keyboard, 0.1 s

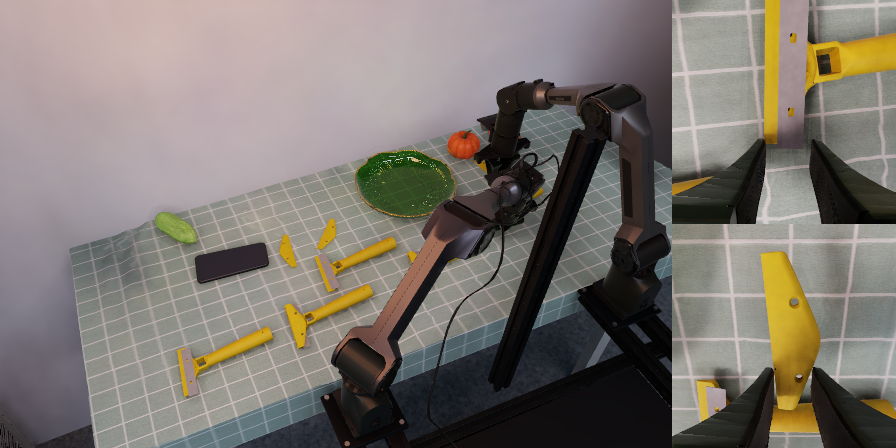R 390 960 1124, 1 100 1, 91 -1 41, 24. L 369 996 972, -2 95 30, 96 -7 28, 29. Camera 1016, 0 71 70, 100 0 0

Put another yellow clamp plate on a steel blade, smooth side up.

R> x4 L> a3 r5
